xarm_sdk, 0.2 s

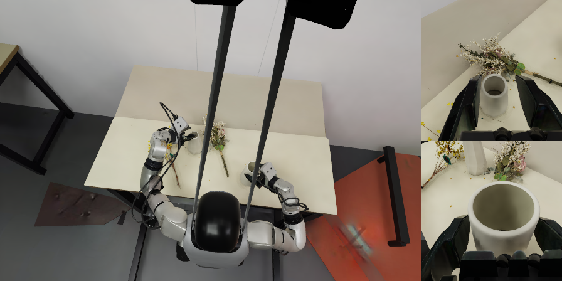R 268 -135 120, 56 69 -46, 76 -65 -5, 65. L 390 136 185, 58 -63 -51, -74 -67 -1, 36. Camera -87 26 1029, 46 3 -89, 9 -100 2
right.set_servo_cartesian([268.4, -135.0, 119.7, -173.6, -62.2, 43.6])
right.set_gripper_position(672)
left.set_servo_cartesian([389.7, 136.3, 184.9, -178.5, -59.1, -49.4])
left.set_gripper_position(376)

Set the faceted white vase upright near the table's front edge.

right.set_servo_cartesian([271.3, -137.8, 126.3, -176.1, -63.2, 45.5])
right.set_gripper_position(454)
left.set_servo_cartesian([389.2, 142.6, 168.2, -179.5, -59.1, -48.1])
left.set_gripper_position(788)
